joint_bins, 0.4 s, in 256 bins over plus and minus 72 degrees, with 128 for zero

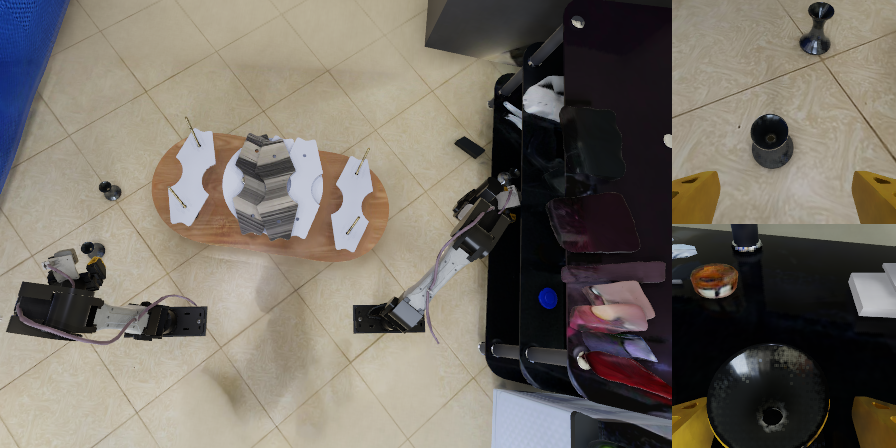R joints -39 148 79 41 41 18, 366 -749 119, 10 -93 -36, -99 -11 2, 68. L joints 81 102 26 9 49 58, 161 554 146, 78 15 -61, 21 -98 3, 65. Camera -14 -4 1370, 24 -12 -96, -1 -99 12

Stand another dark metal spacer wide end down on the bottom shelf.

128 128 128 128 128 128 188 136 170 135 171 141 126 175
